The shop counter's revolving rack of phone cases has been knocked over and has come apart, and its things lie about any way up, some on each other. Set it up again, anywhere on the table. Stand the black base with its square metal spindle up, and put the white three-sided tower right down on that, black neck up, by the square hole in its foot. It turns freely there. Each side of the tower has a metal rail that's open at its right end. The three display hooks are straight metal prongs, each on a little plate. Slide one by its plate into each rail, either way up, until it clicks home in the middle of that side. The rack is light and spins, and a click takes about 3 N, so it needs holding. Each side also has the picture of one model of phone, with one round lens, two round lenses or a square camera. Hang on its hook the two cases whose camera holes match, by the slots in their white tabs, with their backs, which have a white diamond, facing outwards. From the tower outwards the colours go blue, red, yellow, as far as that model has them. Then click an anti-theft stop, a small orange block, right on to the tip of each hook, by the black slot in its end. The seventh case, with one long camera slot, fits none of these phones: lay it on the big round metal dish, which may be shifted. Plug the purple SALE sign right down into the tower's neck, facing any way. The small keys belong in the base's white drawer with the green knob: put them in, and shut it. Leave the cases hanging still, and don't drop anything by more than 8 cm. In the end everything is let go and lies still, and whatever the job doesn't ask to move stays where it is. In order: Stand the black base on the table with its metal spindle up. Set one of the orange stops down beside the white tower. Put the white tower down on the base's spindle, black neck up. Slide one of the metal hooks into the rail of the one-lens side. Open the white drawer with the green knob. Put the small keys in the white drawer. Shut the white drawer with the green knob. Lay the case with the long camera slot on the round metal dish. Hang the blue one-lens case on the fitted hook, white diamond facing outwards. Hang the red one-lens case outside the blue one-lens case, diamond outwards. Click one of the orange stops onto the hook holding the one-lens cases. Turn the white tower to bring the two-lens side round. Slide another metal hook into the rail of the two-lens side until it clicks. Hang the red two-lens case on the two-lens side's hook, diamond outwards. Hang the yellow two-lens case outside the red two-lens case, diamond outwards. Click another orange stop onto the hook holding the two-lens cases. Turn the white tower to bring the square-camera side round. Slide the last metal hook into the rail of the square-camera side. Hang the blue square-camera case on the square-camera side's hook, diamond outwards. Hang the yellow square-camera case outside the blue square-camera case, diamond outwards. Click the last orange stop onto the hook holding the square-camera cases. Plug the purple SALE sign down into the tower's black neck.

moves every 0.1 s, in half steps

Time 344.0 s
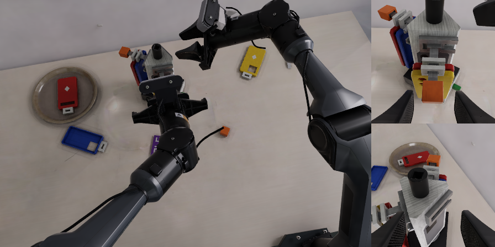C567 R501640358416552514518502598052 L489648327485559579598499519040

R558518545494532491500 L502468482
R562524548494534491500 L501460494
R558520545496532491500 L502458500
R560520543496532491500 L496458530
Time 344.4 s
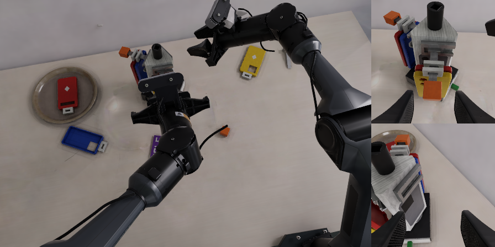C567 R509646364423558525534505594052 L490642326484559579598499520040

R560520543496532491500 L490462557
R562522544496534491500 L484468576
R546512532499524494500 L480488559
R549512531499524494500 L473494560499500504500
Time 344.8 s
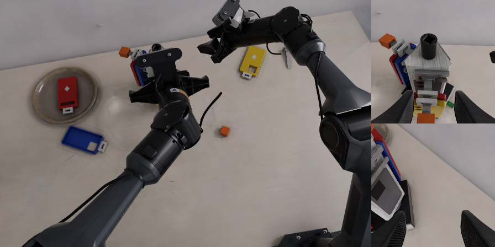C567 R517651370430563534548507587052 L489637335485559579598498520040

R553512531500526492500 L471492570501502504500
R562518535500532492500 L466486583503502505500
R553512531501526494500 L472490566
R559514533501528494500 L482496537
